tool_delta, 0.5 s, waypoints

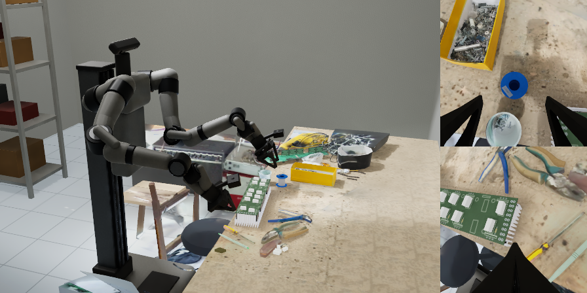R 43 751 1444, 69 68 25, 5 30 -95, 0. L 227 732 1819, 63 77 -13, -20 0 -98, 74. Camera 833, 0 34 94, 100 0 0

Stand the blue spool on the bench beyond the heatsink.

R500500500500500500500 L500500525493500508496
